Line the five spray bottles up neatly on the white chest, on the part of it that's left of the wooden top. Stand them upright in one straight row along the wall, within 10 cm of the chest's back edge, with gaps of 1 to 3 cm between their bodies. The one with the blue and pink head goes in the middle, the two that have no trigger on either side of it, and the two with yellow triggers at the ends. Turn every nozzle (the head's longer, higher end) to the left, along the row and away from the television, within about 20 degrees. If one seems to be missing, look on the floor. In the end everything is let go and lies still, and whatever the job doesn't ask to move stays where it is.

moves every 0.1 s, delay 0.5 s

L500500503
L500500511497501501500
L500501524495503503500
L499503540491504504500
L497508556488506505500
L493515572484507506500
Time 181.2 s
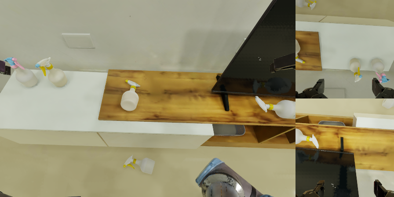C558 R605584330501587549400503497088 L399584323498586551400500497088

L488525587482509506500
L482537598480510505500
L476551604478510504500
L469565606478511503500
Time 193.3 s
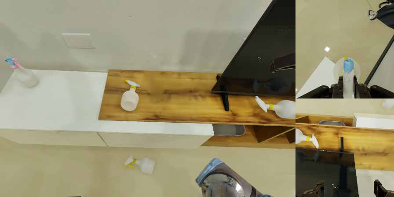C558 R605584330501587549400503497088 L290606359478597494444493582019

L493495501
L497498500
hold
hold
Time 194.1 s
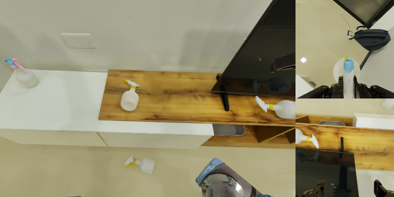C558 R605584330501587549400503497088 L273597362459591502444473578019

hold
L504505507499502499490
L515521524497510495490
L531545548493520489490
L551572573491532482490
L546564564492528484490
L560578575491535480490
L571586579491538478490
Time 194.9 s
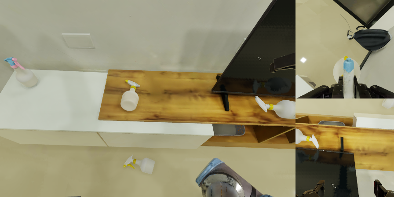C558 R605584330501587549400503497088 L273597362459591502445473579019

L559570563493531482490
L566574564494533481490
L563569557495531482490
L555558547496526484490
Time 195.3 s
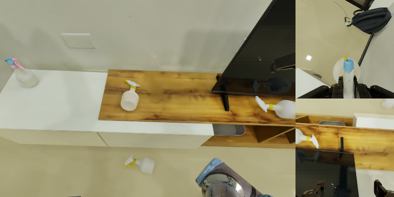C558 R605584330501587549400503497088 L284612377472596504462485591019

L541542533497519489490
L526527521498512493490
L514515511499507496490
L507509506500503498490
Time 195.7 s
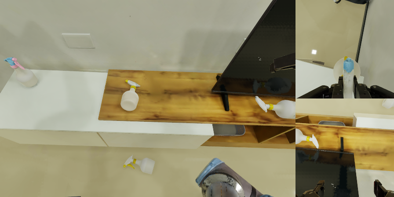C558 R605584330501587549400503497088 L299630394489599504487495599019

L504505503
L502503502
L502503502
L501502501
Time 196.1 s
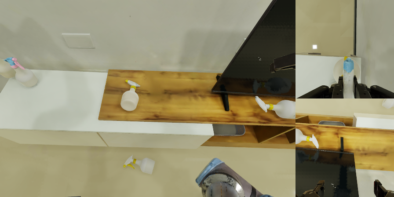C558 R605584330501587549400503497088 L308639401499600502502498600019

hold
hold
hold
hold
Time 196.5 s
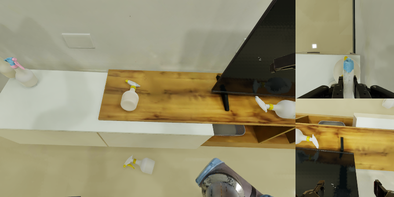C558 R605584330501587549400503497088 L309640402500600503503497600019

hold
L499500500
L499501500
L499502500
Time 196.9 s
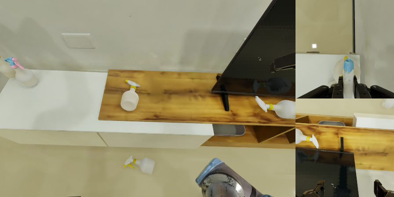C558 R605584330501587549400503497088 L309641402500600503503497600019

L500503500
L500504500
L500505499
L500504499499500500490
L500504500
L500503500
L500504500
L500504500500499499490
L500504500
L500504500
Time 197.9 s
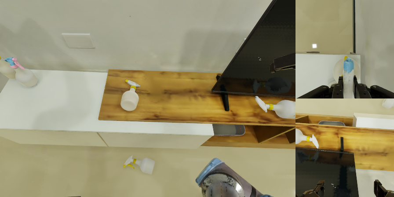C558 R605584330501587549400503497088 L309642402500600502503498600019

L500504500
L500505500
L499504500
L499504500
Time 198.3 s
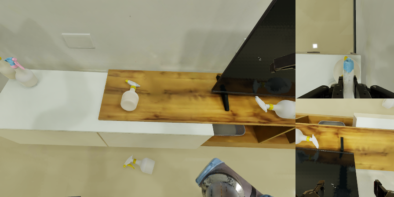C558 R605584330501587549400503497088 L309643402500600502503498600019

L499504499
L499504499
L499504499
L499504499
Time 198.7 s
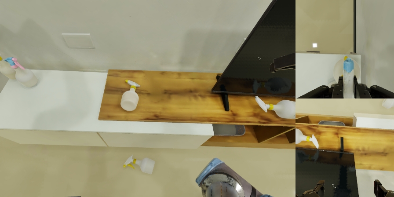C558 R605584330501587549400503497088 L309644402500600502502498600019

L499503500
L499503500
L499503500
L499503499
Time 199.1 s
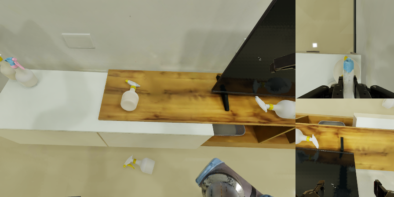C558 R605584330501587549400503497088 L309645402500600502502498600019

L500504499
L500504499
L499504499
L499503500
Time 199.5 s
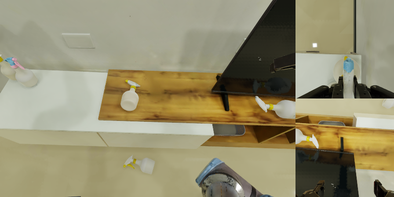C558 R605584330501587549400503497088 L309645402500600502502498600019

L499503500
L500500500
hold
L500499500
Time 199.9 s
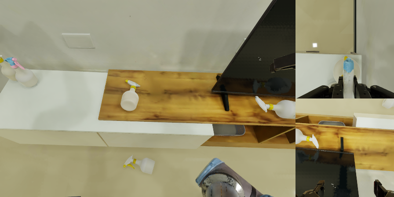C558 R605584330501587549400503497088 L309647402501600502502498600019

L500498499
L500497499
L500497499
L500497500
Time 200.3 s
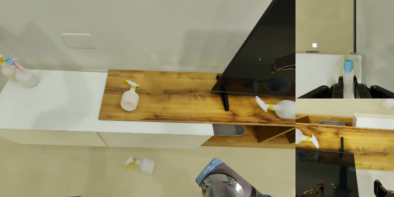C558 R605584330501587549400503497088 L309647402500600502502498600019

L500498500
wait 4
L500499500500500500536
L500500499500500500536
L500500499500500500536
L500500499500500500536
L500500500500500500529
